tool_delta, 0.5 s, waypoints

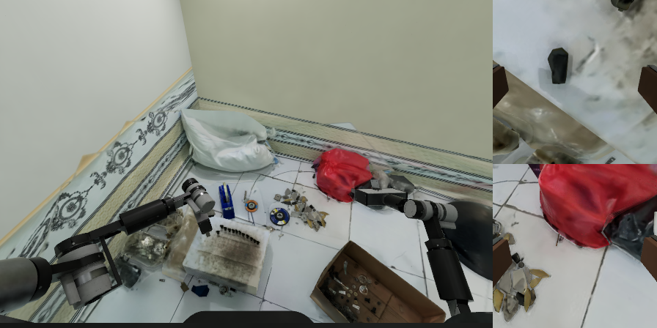R 475 795 562, 0 69 72, 100 -2 1, 74. L -184 919 466, 2 100 1, 43 0 -90, 74. Base. Camera 1072, -1 75 67, 100 1 0

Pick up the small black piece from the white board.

R500500500 L498489504500497505500 B500500500
